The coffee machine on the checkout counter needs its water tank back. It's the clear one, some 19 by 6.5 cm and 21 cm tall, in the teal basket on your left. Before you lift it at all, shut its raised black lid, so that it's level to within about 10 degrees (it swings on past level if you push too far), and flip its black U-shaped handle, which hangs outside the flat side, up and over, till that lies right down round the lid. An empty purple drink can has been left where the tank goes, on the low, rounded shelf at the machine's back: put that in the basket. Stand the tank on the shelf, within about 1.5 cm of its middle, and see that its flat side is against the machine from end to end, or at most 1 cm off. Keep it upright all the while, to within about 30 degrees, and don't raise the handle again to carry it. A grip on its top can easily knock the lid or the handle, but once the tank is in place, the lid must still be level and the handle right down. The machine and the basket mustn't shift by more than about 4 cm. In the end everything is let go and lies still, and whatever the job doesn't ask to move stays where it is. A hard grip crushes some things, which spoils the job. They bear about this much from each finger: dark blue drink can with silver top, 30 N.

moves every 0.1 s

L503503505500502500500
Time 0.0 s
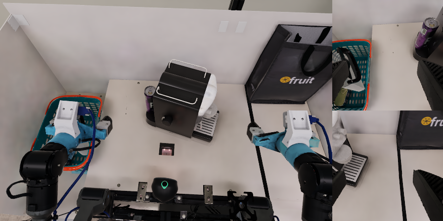C559 R584644325507562578600494495093 L440646331505561579600503491093

L507507510500505500500
L514513521500509500500
L520518530499513499500
L518516528499512499500
L519517529500513499500
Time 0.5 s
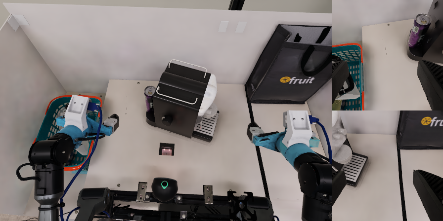C559 R584644325507562578600494495093 L446652338515563576597504478093

L521517531500514499500
L522520535500515499500
L516515526500511499500
L516516525501511499500
L519520528500513498500
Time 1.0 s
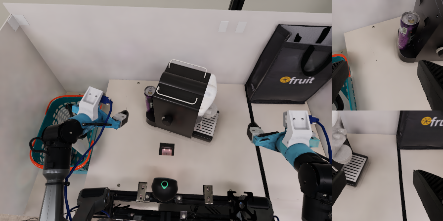C559 R584644325507562578600494495093 L453660349529564571592503460093

L521521531500515499500
L522522532500517499500
L522525532499518499500
L521522529500517499500
L520522528500517498500
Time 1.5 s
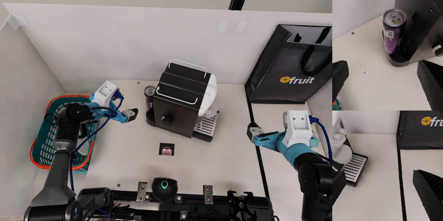C559 R584644325507562578600494495093 L463671360546566559579501438093

L518519527501516498500
L516516525501514498500
L512509518501510499500
L511507514501509499500
L510506511500508498500
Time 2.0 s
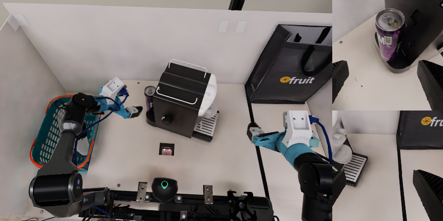C559 R584644325507562578600494495093 L467678369555566551568501427093

L511507510500509498500
L510506508500508498500
L509504507500507498500
L508502505500505498500
L507502505500505498500
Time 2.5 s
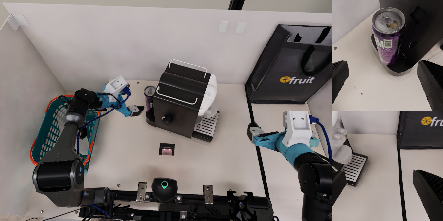C559 R584644325507562578600494495093 L469682372559566547562501421093

L507502505499505498500
L508503505499505498500
L507501503499504498500
L506499501500503498500
L506498500500502497500
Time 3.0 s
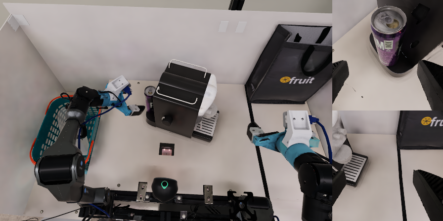C559 R584644325507562578600494495093 L470684373560567544558501419093

L506497500500502497500
L505498500
L504498500
L503498500
L502498500
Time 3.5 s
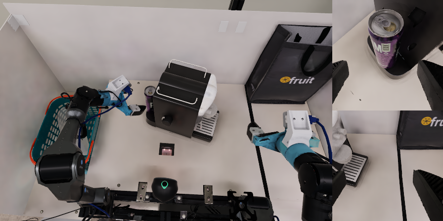C559 R584644325507562578600494495093 L471683373562565543557499418093

hold
hold
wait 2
L502502503500501500500
L505505505500503501500
L511509510500507501495
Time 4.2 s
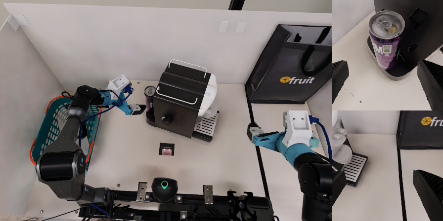C559 R584644325507562578600494495093 L472684375563565542556499417092

L517513513500511500495
L520515515500513500490
L521515514500513500493
L521512511500512500493
L520510509500511500500
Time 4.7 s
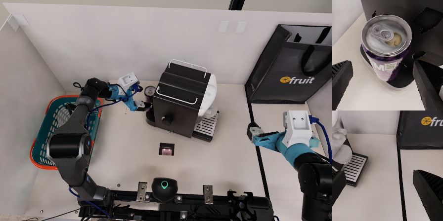C559 R584644325507562578600494495093 L480690381569566530541499409080

L519508507500510500494
L518507506500509500500
L515506504500507500500
L511505502500505500500
L507503500
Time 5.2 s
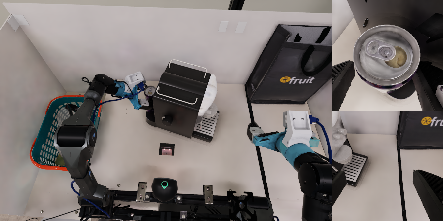C559 R584644325507562578600494495093 L485693383572565523532499405076

L504501499
L503499497500501500495
L503499496500501500495
L503499497500501500490
L503499497500501500490
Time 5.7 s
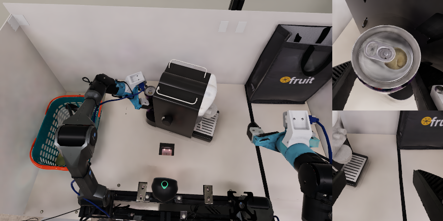C559 R584644325507562578600494495093 L486694383572566523532499405066

L503499497500501500490
L503499497500501500490
L502499497500500500490
L501499498500500500490
L498496499500499500490
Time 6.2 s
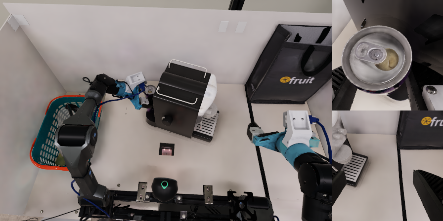C559 R584644325507562578600494495093 L486693383572565523531499405056

L495493499500498500495
L488491498500496500495
L484492497500494500495
L482494497499493500505
L483496497499493500500
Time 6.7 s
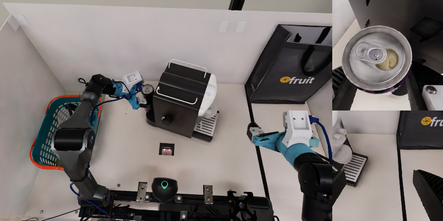C559 R584644325507562578600494495093 L483690382571565526534499406056

L486497499499494501500
L487498500499494501500
L487499500500494501500
L486500500500494501500
L485501500500493501500
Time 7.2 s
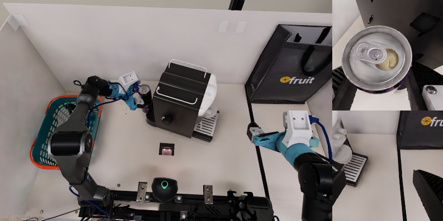C559 R584644325507562578600494495093 L480689381570565529539499408056

L487501501500494501500
L490500502500495501500
L493500503500496501500
L494500503500497501500
L494501503500497501500
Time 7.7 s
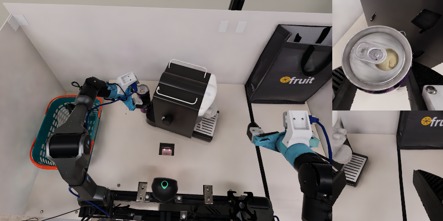C559 R584644325507562578600494495093 L478689380569565531541499409056

L494501503
L495501502
L496501501
L497501500
hold
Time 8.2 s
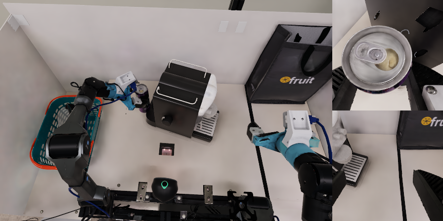C559 R584644325507562578600494495093 L477689381568565532543499410056

hold
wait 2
L498501493500499500500
L496501486500497499500
L493501474500494499500
L491501466501492499500
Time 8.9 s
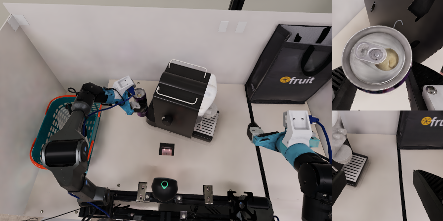C559 R584644325507562578600494495093 L474690374566566535548498412056

L493499469502493499500
L495503469502492499500
L496506467502492499500
L497508469501492499500
L501513471501493499500
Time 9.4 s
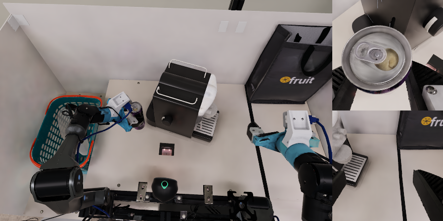C559 R584644325507562578600494495093 L471692360562566542557499418056

L504517472501493499500
L505518475502493499500
L506517479502495499500
L506513484502496499500
L505511488501497499500
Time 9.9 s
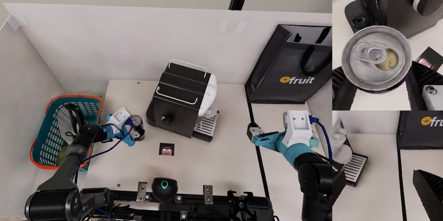C559 R584644325507562578600494495093 L472700349558566548565499424056

L505509491
L504505494
L504505496
L504505497
L504506497501500500500
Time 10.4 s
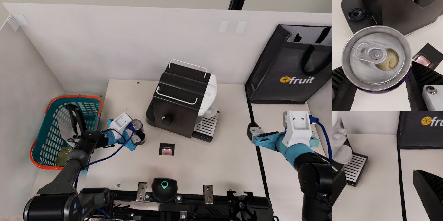C559 R584644325507562578600494495093 L472703346557566550566499425056

L504506498
L503506498
L503505499
L503503500
L503501500
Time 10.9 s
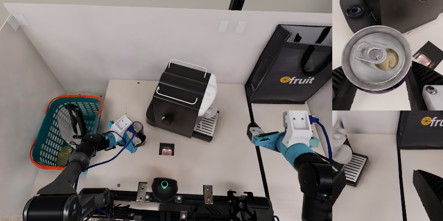C559 R584644325507562578600494495093 L472705345556566551567500426056

L503501500
L503501500
L503501500500501499515
L503501500500501499515
L502501500500500499510
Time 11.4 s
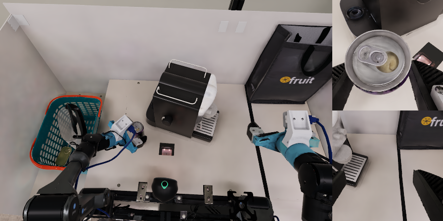C559 R584644325507562578600494495093 L473705346556565551567501426069

L502502499
hold
hold
hold
L499500500500500500516
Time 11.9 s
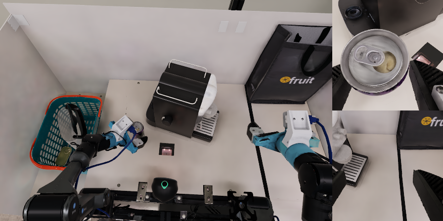C559 R584644325507562578600494495093 L473706345557565551567500425070

L499500500500500500516
L499500500500500500509
hold
hold
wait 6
L499494498499499500500
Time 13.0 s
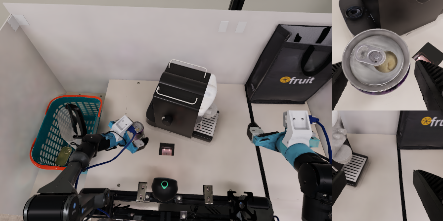C559 R584644325507562578600494495093 L473706345557565551567500426085

L497488496
L492473492499495501500
L487459490500493502500
L481452489499489502507
L477452489498487502507
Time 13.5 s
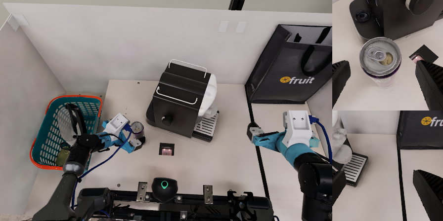C559 R584644325507562578600494495093 L469694341552567554572500431090

L473463494497484502505
L470473499497481502500
L467485506497478502500
L464491512497475502500
L463493515498474503500
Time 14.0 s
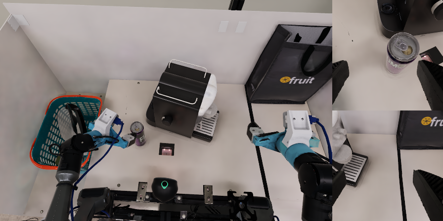C559 R584644325507562578600494495093 L457688341535573559588496452092

L461491518500473503500
L461491519501473503500
L462492520501474503500
L460495522499475505500
L459496523499477507500
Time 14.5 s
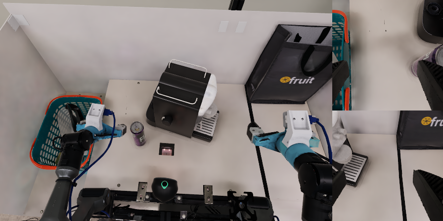C559 R584644325507562578600494495093 L443689346509579561599500486092

L458499525498480509500
L458501526497482511500
L468498523499487509500
L468499522498488510500
L465501522496488511500
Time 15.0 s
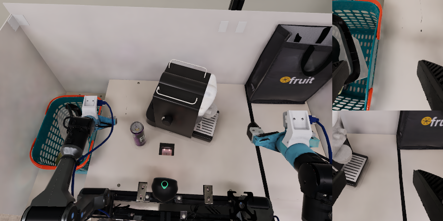C559 R584644325507562578600494495093 L428693354485584552599513508092

L471499519497490510500
L468498517496488511500
L465498517495486512500
L474496515497490509500
L475495513497490509500
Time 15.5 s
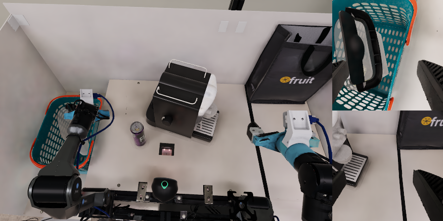C559 R584644325507562578600494495093 L416696359465585539594528521092

L475494512496490509500
L475493512496490509500
L478493511497491509500
L481492509499493508500
L483492509500494507500
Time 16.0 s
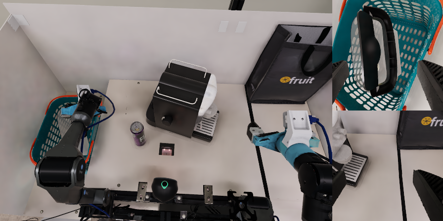C559 R584644325507562578600494495093 L408697361452584527587540529092

L486492508500495506500
L488492508500495505500
L491492507501497504500
L491492507501497504500
L490493508501497504500
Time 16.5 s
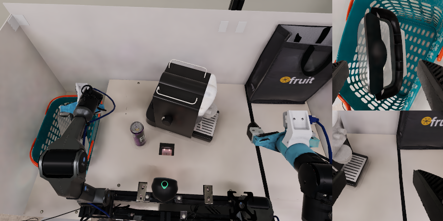C559 R584644325507562578600494495093 L405697363447582522584545532092

L490493508501496504500
L492492507502497503500
L494492506503498503500
L496492506504499502500
L496492506504500502500
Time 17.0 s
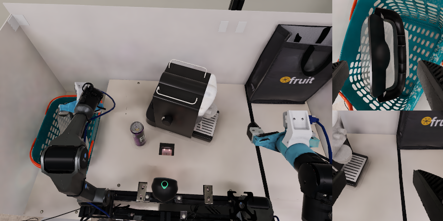C559 R584644325507562578600494495093 L403697363445582519582547533092

L497492506503500502500
L497492506503500502500
L497493505503500501500
L499496503
L500498502
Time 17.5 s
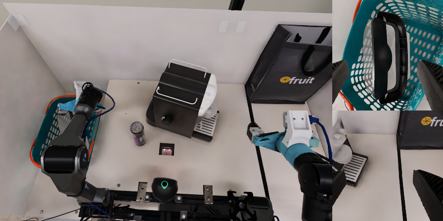C559 R584644325507562578600494495093 L403696364444581520581547534092

L500498501
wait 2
L496503504499500500500
L493507507498499500500
L485517514496498500500
L480527519494497500500
L485522515494498500500
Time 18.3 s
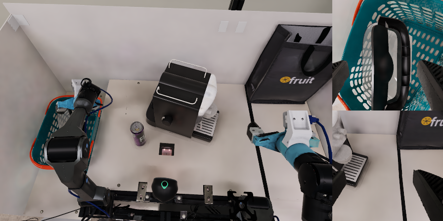C559 R584644325507562578600494495093 L398699368443581516580548537092

L487522515494499500500
L488521514495500501500
L488520512495500500500
L490520509495499500500
L492517509496500500500
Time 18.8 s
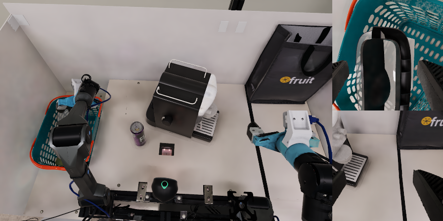C559 R584644325507562578600494495093 L393708374442581509578551536092

L494515507496500500500
L495513505496500500500
L495511504497500500500
L497508503
L497508502497501500500
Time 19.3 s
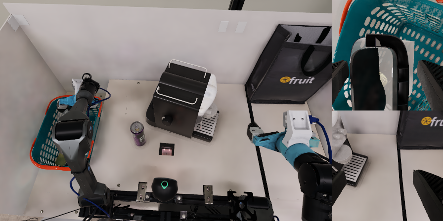C559 R584644325507562578600494495093 L392711376442581507578552536092

L497509503497500500500
L496510503497500500500
L497509501497500500500
L498506499
L499505498
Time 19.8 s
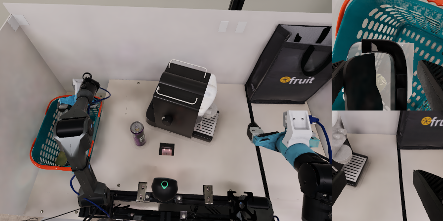C559 R584644325507562578600494495093 L391714378442581506578552536092

L500504498
L500503498
L500503498
L500503498
L500502498
hold
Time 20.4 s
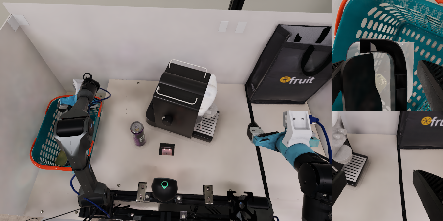C559 R584644325507562578600494495093 L391714377442581505578553535092

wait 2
L497503499
L495506498498500501500
L491510497497500501500
L488514497496499501500
L488513497496499501500
L490510499
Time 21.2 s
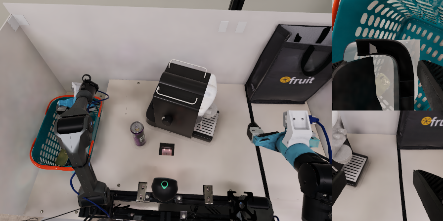C559 R584644325507562578600494495093 L387719376441581500576556532092

L492503500499500502500
L493499501500501503500
L493493501500502505500
L493489500500502508500
L498485502502503508500
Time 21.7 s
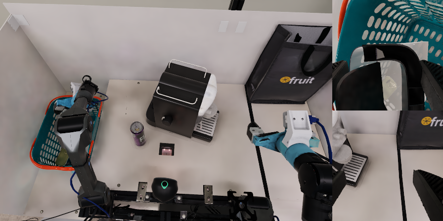C559 R584644324507562578600494495093 L383718376436577500573561530093

L504483502503503508500
L508480503504504506500
L509478505506504504500
L508476505507503502500
L507476505508503501500
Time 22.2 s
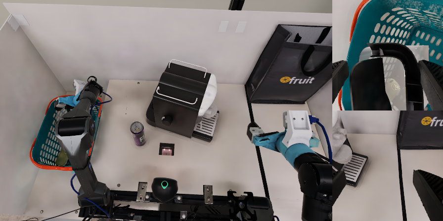C559 R584644324507562578600494495093 L386712377432573507571564529093

L506477504509504499500
L505477504509505498500
L503480503508504497500
L502484502507504497500
L501491500504502498500
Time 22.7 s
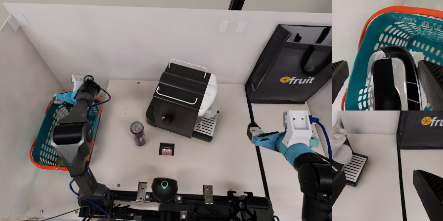C559 R584644324507562578600494495093 L388704379434573518574559531093

L501496498
L501499498
L501500498
L501499498
L501499498
hold
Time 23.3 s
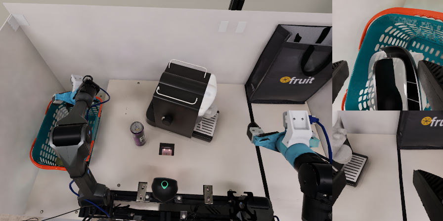C559 R584644324507562578600494495093 L388703379435573519575559531093

hold
hold
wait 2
L504503500
L507504500501499499500
L508509497
